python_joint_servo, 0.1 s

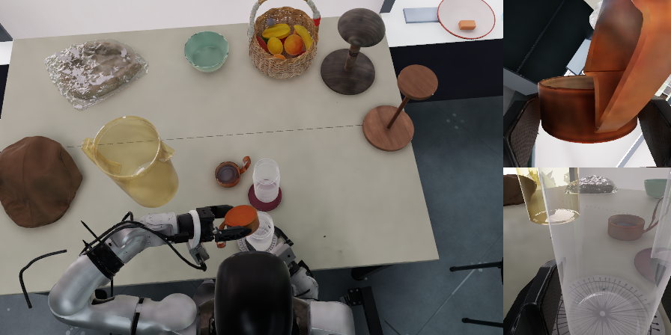R joints 23 -1 13 -16 -6 -17 31, 214 -13 60, 78 63 -1, 63 -78 0, 64. L joints -77 99 -57 -39 47 -31 18, 203 26 247, 17 -93 -34, 73 35 -58, 67. Camera -3 -5 1077, 36 1 -93, -2 -100 -1
right.servo_j([0.397, -0.011, 0.229, -0.276, -0.112, -0.295, 0.538])
right.gripper.move(0.064)
left.servo_j([-1.342, 1.724, -0.996, -0.684, 0.825, -0.535, 0.318])
left.gripper.move(0.067)

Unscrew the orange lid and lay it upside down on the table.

right.servo_j([0.403, -0.013, 0.225, -0.286, -0.108, -0.277, 0.538])
right.gripper.move(0.023)
left.servo_j([-1.363, 1.714, -1.046, -0.517, 0.523, -0.743, 0.225])
left.gripper.move(0.027)
